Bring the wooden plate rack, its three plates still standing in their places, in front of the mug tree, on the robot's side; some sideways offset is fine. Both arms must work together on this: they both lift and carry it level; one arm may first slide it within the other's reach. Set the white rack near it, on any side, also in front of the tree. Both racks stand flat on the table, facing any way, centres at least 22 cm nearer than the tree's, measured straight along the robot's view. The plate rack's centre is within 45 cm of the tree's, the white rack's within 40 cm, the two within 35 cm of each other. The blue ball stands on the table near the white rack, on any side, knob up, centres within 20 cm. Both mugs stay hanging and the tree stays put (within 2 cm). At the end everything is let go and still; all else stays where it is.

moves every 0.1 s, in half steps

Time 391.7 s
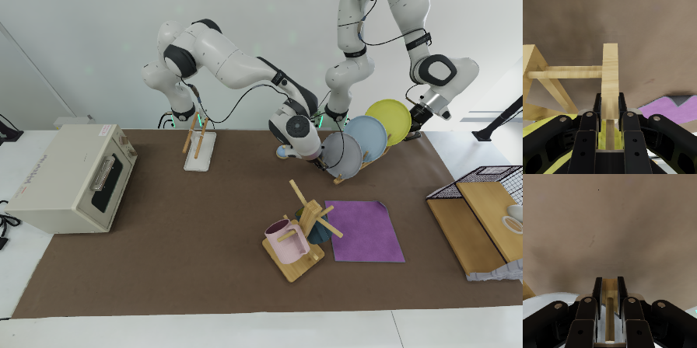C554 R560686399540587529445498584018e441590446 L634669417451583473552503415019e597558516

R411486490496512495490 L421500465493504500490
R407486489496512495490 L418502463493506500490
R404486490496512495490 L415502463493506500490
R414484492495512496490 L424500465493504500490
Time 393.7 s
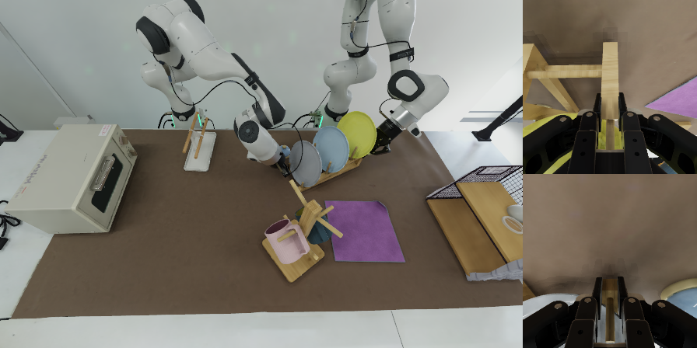C554 R528694396543587524456497590018e426576451 L603675405447582478542502409019e598558512

R504502488496502495490 L512526487496496499490
R505498489496502495490 L512522487496496499490
R505498489496502495490 L512520487496496499490
R505498489496502495490 L512520487496496499490
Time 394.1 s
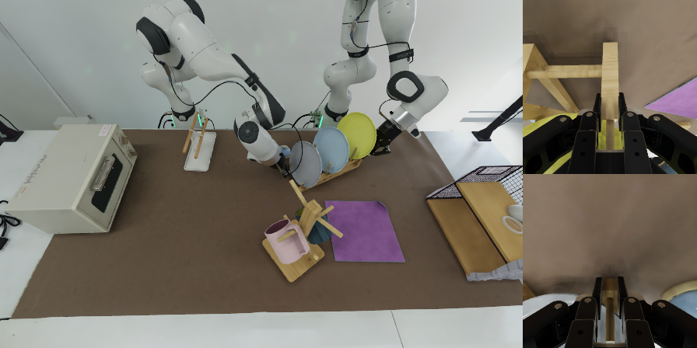C554 R529694396543587523456498590018e426576450 L603676404447582477542501409019e598558511

R503498492 L510518490
R502496497 L507514493
R500496500 L505508496
R500496500
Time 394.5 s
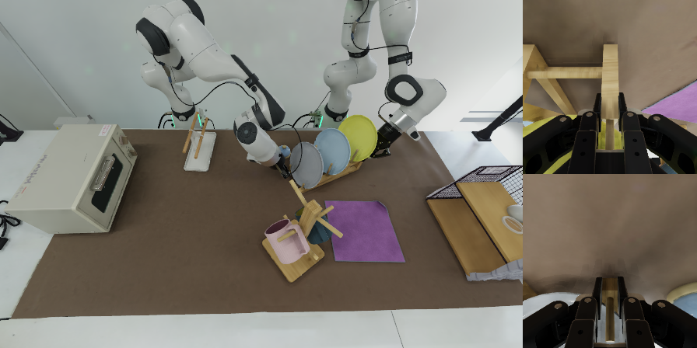C554 R529694395545587522457500590018e426577450 L604679404448582476543501410019e599557509

L501496498
L500494500
L500494500
L500494500
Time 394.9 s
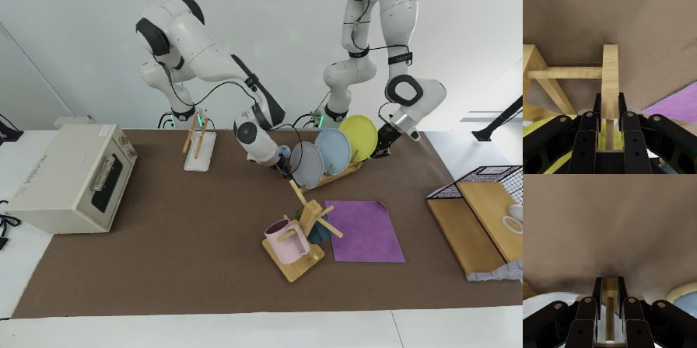C554 R529694395545587522457500590018e426577450 L605679403448582476543501410019e599557509

L498494499
L498494499
L498494499
L498494499
L498494499
R499498502500500500525 L498494499498500499523
R499498502500500500525 L498494499498500499523
R498498503500500500525 L500494500500500500523
